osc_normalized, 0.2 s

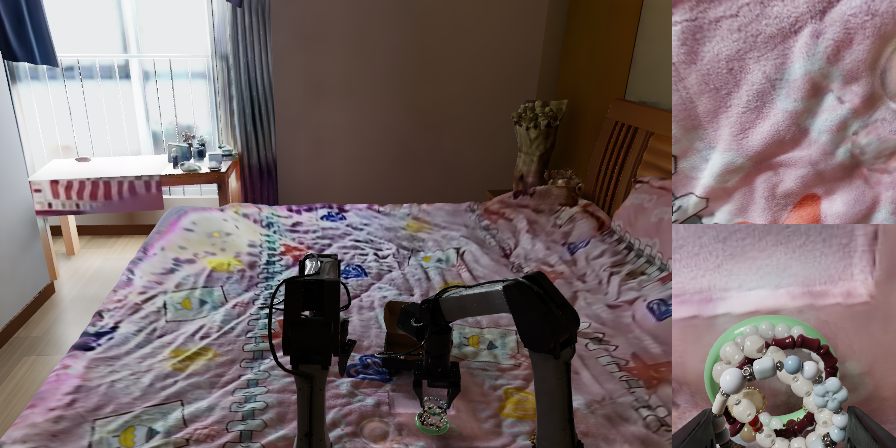R 262 -53 87, -1 -2 -100, -19 -98 2, 56. L 290 201 175, 0 0 -100, -40 -92 0, 92. Camera -704 233 897, 93 -6 -36, -6 -100 0

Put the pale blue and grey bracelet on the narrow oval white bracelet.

[-0.001, -0.001, -0.002, 0.000, 0.000, 0.000, -0.06, 0.000, 0.000, 0.000, 0.000, 0.000, 0.000, -0.88]
